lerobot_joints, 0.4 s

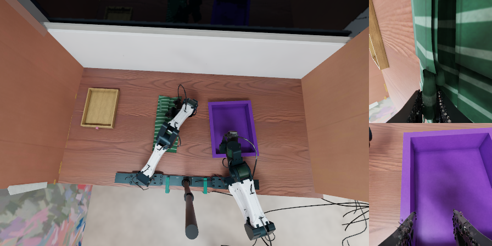R joints 18 43 39 -38 12 11, 252 -211 198, 75 2 -66, 3 -100 0, 37. L joints -31 153 129 -94 -44 -34, 418 151 47, 6 78 -62, -8 -61 -78, 11. Camera 73 19 1164, 26 1 -97, 4 -100 0
{"right_j1.pos": 18.4, "right_j2.pos": 43.4, "right_j3.pos": 39.3, "right_j4.pos": -38.3, "right_j5.pos": 12.2, "right_j6.pos": 10.7, "right_grip.pos": 39, "left_j1.pos": -31.2, "left_j2.pos": 152.6, "left_j3.pos": 129.0, "left_j4.pos": -93.9, "left_j5.pos": -44.2, "left_j6.pos": -34.5, "left_grip.pos": 12}

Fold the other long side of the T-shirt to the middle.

{"right_j1.pos": 18.4, "right_j2.pos": 43.4, "right_j3.pos": 39.3, "right_j4.pos": -38.3, "right_j5.pos": 12.2, "right_j6.pos": 10.7, "right_grip.pos": 39, "left_j1.pos": -31.6, "left_j2.pos": 150.9, "left_j3.pos": 128.8, "left_j4.pos": -93.6, "left_j5.pos": -44.1, "left_j6.pos": -34.9, "left_grip.pos": 0}
